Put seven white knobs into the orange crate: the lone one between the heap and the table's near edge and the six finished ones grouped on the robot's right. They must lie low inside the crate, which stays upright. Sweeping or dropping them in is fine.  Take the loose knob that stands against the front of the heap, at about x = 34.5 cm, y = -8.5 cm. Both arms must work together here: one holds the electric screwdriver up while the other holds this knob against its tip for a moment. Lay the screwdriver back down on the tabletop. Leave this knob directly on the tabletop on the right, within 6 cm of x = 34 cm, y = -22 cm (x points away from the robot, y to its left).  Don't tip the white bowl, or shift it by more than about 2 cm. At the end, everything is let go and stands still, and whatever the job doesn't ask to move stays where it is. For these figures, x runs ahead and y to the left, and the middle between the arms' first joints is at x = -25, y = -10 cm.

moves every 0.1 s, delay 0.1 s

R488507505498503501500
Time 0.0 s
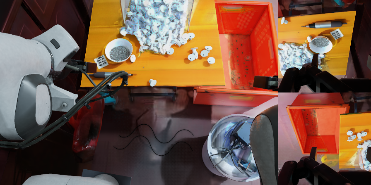C567 R578631311508588547401501514089e539586166 L445634332506589546401500514088e438587182

R476515510496506502500
R456527519494511504493
R442536527491514505493
R434542534490517506489
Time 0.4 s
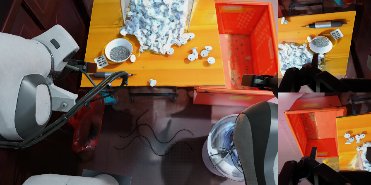C567 R568637314509590542403499522082e539583170 L445634332506589546401500514088e438587182

R432545538490518507495
R431546540489518507491
R430544541489518508500
R429543543489519508491
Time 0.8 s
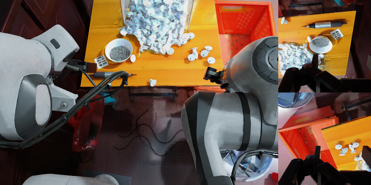C567 R545652322511595529409498542072e537572186 L445634332506589546401500514088e438587182

R427543544489519509500
R427543544488519509492
R427544545488519509500
R427545546488520510491
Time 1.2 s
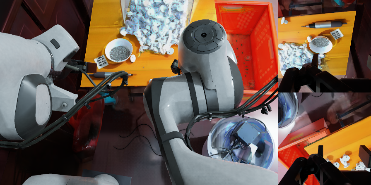C567 R523665331509598517419498558063e536564209 L445634332506589546401500514088e438587182

R426546546488520510495
R433548544489518509492
R439549542489517508500
R454542535492514507495
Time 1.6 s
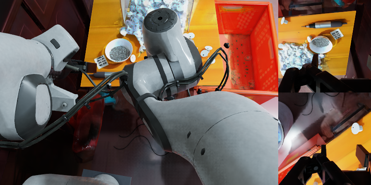C567 R504679339505600505430499571055e539562234 L445634332506589546401500514088e438587182

R466534529493511506500
R478522523496508505500
R485512517498505503500
R491504513500503502500
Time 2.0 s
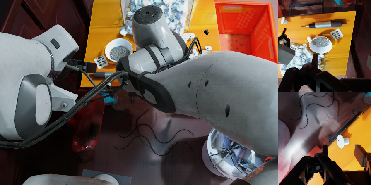C567 R498687344500600499436501576053e543564249 L445634332506589546401500514088e438587182

R494500509
R496498508
R497498507
R498499506
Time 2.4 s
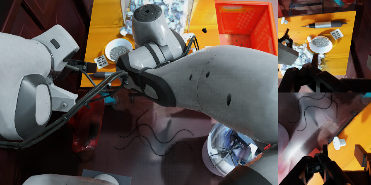C567 R497687345499600499436500577053e544564251 L445634332506589546401500514088e438587182

R498499506
R499500505
R499500504
R500500503
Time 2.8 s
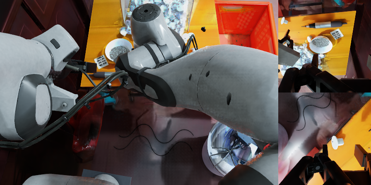C567 R497686346500600500437500577053e544565252 L445634332506589546401500514088e438587182

hold
hold
hold
hold
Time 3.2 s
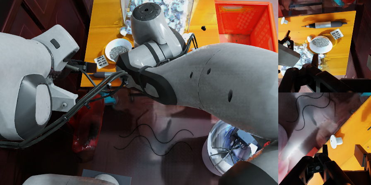C567 R497686346499600500437499577053e544565253 L445634332506589546401500514088e438587182

hold
R501512498500501499500
R501524497500503499500
R500532496
R499536495
R499530496
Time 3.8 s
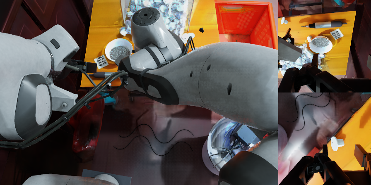C567 R497693346500600500438500579053e545566256 L445634332506589546401500514088e438587182

R500522497
R501513498
R502507498
R502503498
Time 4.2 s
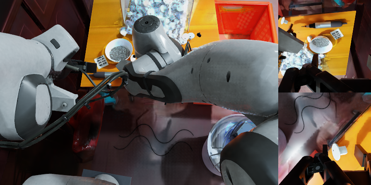C567 R496698346499600500439500579053e546568260 L445634332506589546401500514088e438587182

R502502498
R503502498
R503501497
R503501497500500500460
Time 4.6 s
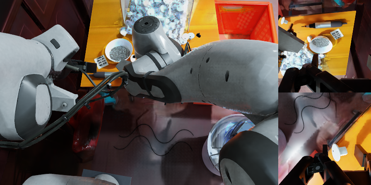C567 R496699346500600500439500579052e546568261 L445634332506589546401500514088e438587182

R502500498500500500460
R502499498500500500460
R501498498500500500460
R501498499500500500470
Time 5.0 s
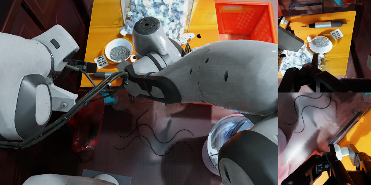C567 R497699346500600500439500579024e546568260 L445634332506589546401500514088e438587182

R501498499500500500477
R501498499500500500477
R500498499500500500477
hold
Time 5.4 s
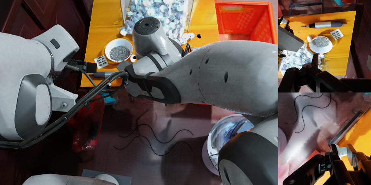C567 R497699346500600500439500579024e546568260 L445634332506589546401500514088e438587182

hold
hold
hold
hold
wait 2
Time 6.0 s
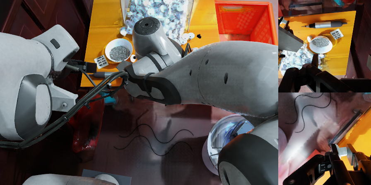C567 R497698346500600500439500579024e546568260 L445634332506589546401500514088e438587182

hold
R503487503506503507490
R505474507513506514490
R518468517520509521490
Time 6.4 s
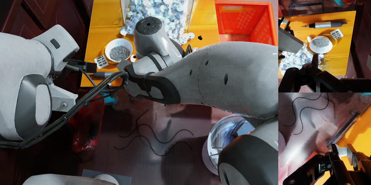C567 R495695348488599506444488582024e545566255 L445634332506589546401500514088e438587182

R527470519522510521490
R531479515519508515490
R528489516517507513490
R524496517516506512490
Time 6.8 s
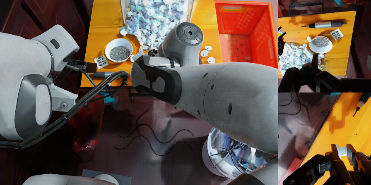C567 R502688354472592526456464582024e544563247 L445634332506589546401500514088e438587182

R518500514512505509490
R518502517511504509490
R516502520511504511490
R512502521511504511490
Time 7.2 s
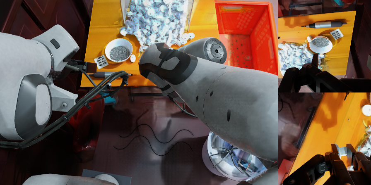C567 R510688357463583541468447579024e544563246 L445634332506589546401500514088e438587182

R514503527512504514490
R515502535514506516490
R520503543518507522490
R518501544518506520490
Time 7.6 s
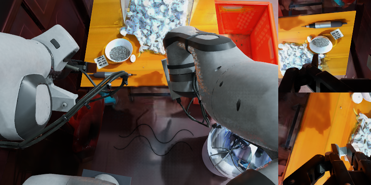C567 R516688362455570556484432572023e548564250 L445634332506589546401500514088e438587182

R525503548520507522490
R527506549521508523490
R521514541515506517490
R516523532509504510490
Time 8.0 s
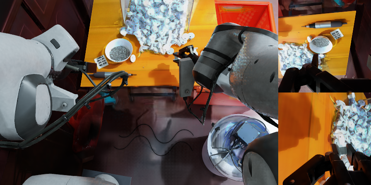C567 R525689372449549571503419559023e556567257 L445634332506589546401500514088e438587182

R505521524504501506490
R497516519502499504490
R495508515501499503490
R496504513501499503490
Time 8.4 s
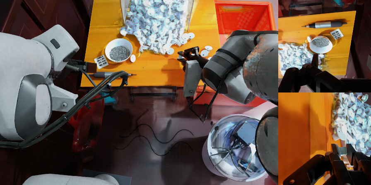C567 R526694375449547572505418557023e560570262 L445634332506589546401500514088e438587182

R497502511
R497502510
R497502510
R497502509
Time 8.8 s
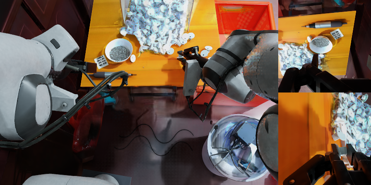C567 R526694376449547572505418557023e561571264 L445634332506589546401500514088e438587182

R497503508
R498503505
R499502503
hold
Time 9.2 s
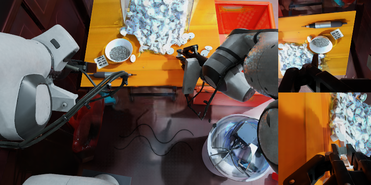C567 R525695378448545572507418557023e562572265 L445634332506589546401500514088e438587182

hold
R499498498
R499498498
R498498498
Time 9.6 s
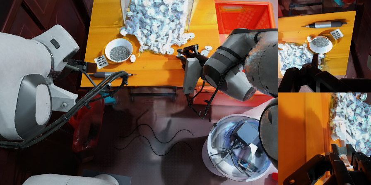C567 R526695378447545572507418557023e563572266 L445634332506589546401500514088e438587182

R499498498
R500499498
R500499498
R501499498
R500499498
R500499498
R500499498
R500499498
R501499498
R500499498
R500499498
R512499505
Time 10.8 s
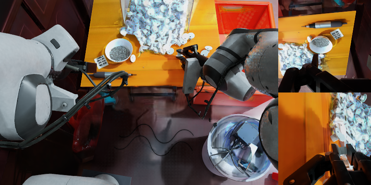C567 R525694378447545572506418557023e563572266 L445634332506589546401500514088e438587182

R524500512
R537500519
R544500526
R546501529
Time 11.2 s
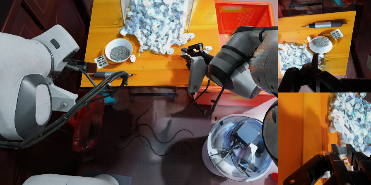C567 R536693381448547571504418557023e565572265 L445634332506589546401500514088e438587182

R545504531
R544507531
R544510531
R545511531
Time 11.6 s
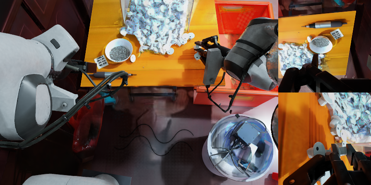C567 R548692386448547572504418557023e569574266 L445634332506589546401500514088e438587182

R546511531
R546510530
R547510529
R545510527
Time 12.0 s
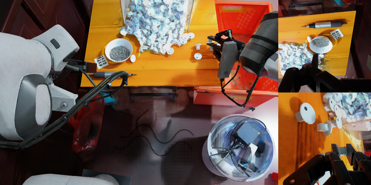C567 R562692392448547572504418557023e574577269 L445634332506589546401500514088e438587182

R543509526499499501490
R536509520492490488490
R527508516486482479490
R517506515487484479490
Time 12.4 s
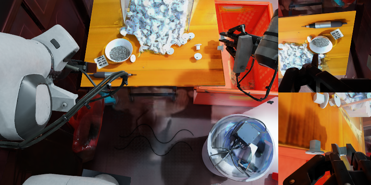C567 R574692395446558561487423563023e576580272 L445634332506589546401500514088e438587182

R515504515485482473490
R515505511483480470490
R516505509486484474490
R517501508484482472490
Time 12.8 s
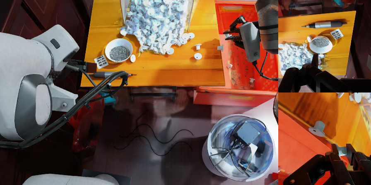C567 R578692396456581540454442567023e571580274 L445634332506589546401500514088e438587182

R520501504481477468490
R523500503478473464490
R524500506477472462490
R520504509480477468490
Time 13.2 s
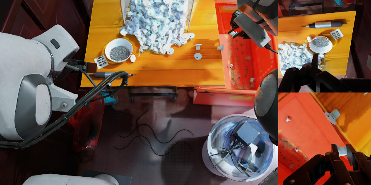C567 R584688394483598513422479558023e565581278 L445634332506589546401500514088e438587182

R518508511484482475490
R513512511489489485522
R511513510493494492522
R508512509496497496522
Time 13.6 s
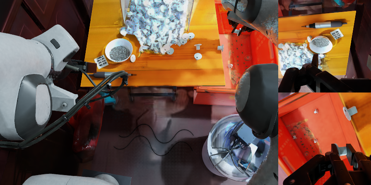C567 R586688395498600503414497550035e562584282 L445634332506589546401500514088e438587182

R506511508497498497514
R503509507497498498505
R501509506497498498500
R500508507
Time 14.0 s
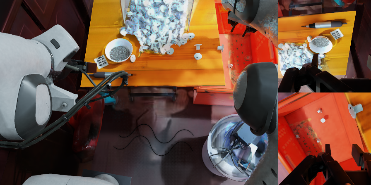C567 R587690395499600500413499550044e561586284 L445634332506589546401500514088e438587182

R500505507
R501502505
R502499502
R502497500
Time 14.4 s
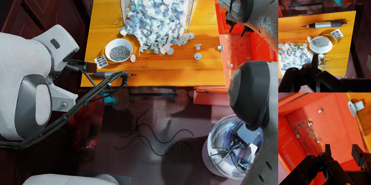C567 R587691397500600500413501549044e561588286 L445634332506589546401500514088e438587182

R501497499
R500498498
R499499498
R499500498
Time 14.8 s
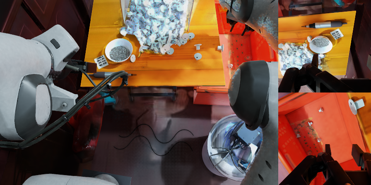C567 R588691397501600499413501549044e561588286 L445634332506589546401500514088e438587182

R499500498
R499500498
R499500498
R499500498
R499500498
R499500498
R499500498
R499499498
R499499498
R499499498
R499498499
R499498499
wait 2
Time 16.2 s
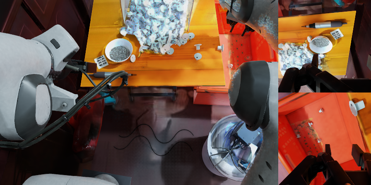C567 R588690396501600499413501549044e561588286 L445634332506589546401500514088e438587182

hold
hold
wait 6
R490494496500485500500
R480488491500470500500
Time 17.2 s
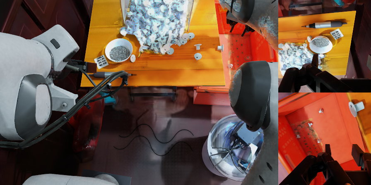C567 R587690396500600499411500546044e561587285 L445634332506589546401500514088e438587182

R470485484500456500495
R464484478500448500495
R461489473501444499493
R460494471501443499500
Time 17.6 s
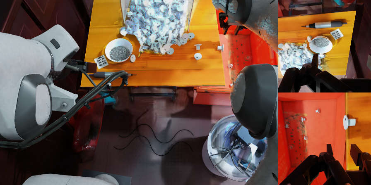C567 R576686392499600499400499498039e559582280 L445634332506589546401500514088e438587182

R460498470501442499495
R460500470501442499500
R461500471502442499495
R462499471502442499500
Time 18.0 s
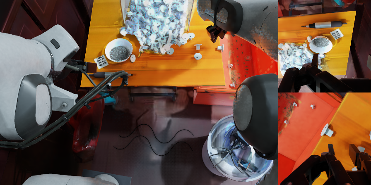C567 R561686385498600498420498441034e557576274 L445634332506589546401500514088e438587182

R463499472502442498495
R464498472502442498500
R463498473502441499495
R463498474502441499500
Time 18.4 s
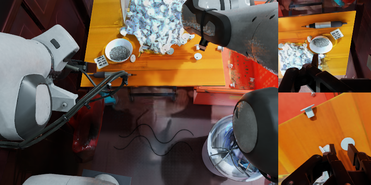C567 R547686376499600498469498405029e554572268 L445634332506589546401500514088e438587182

R466500476502442499495
R468502478502442499500
R481513486502458499500
R493524493502473499500
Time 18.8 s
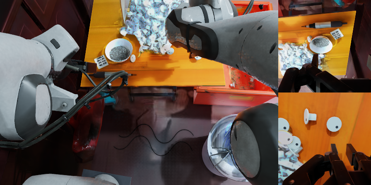C567 R535687369500600498527498404024e552570264 L445634332506589546401500514088e438587182

R505529501502487500500
R510531506502494500500
R509526509502497500500
R507521511
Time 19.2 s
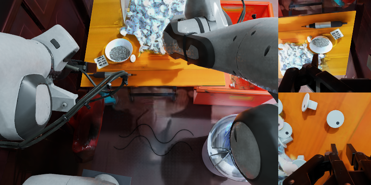C567 R536695367501600499538499407024e553570265 L445634332506589546401500514088e438587182

R516513515
R526508519
R538505524
R544504528
